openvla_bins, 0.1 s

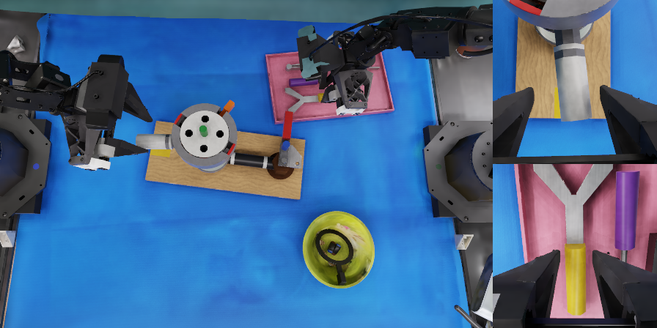R 161 -147 679, -27 22 94, -9 -97 21, 24. L -167 -49 536, 56 23 80, -9 97 -22, 47. Camera 668, 3 -21 -98

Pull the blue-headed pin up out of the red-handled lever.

128 129 123 125 132 134 94 120 123 123 129 124 128 179
